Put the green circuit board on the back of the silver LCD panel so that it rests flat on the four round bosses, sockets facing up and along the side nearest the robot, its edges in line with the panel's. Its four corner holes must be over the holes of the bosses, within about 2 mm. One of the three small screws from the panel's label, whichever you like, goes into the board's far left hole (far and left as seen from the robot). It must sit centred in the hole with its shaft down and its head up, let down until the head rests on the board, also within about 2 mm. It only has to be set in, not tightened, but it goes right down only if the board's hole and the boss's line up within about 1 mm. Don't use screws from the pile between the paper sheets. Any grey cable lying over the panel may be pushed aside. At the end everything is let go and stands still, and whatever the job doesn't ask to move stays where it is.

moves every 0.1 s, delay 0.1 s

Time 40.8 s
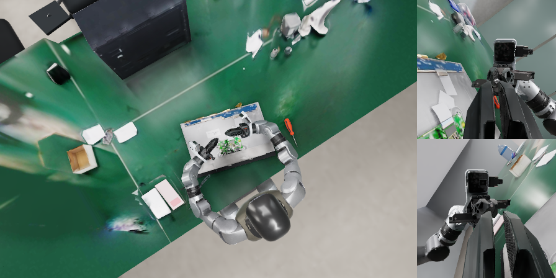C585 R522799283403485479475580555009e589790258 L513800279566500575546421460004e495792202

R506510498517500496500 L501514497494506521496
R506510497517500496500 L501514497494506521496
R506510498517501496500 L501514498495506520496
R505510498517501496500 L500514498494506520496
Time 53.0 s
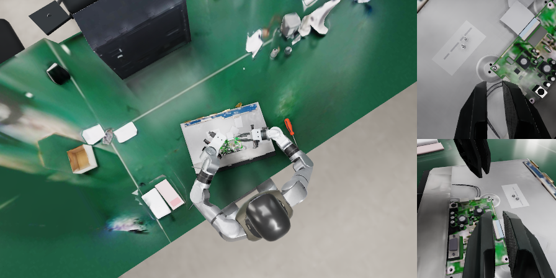C585 R535816279404526489489500599009e606792248 L513821274523590536583501445012e494775217

hold
hold
hold
hold
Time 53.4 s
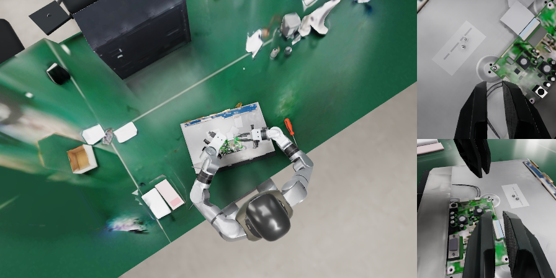C585 R535816279404526489489500599009e606792248 L513820275523590536583501445012e494775217

done
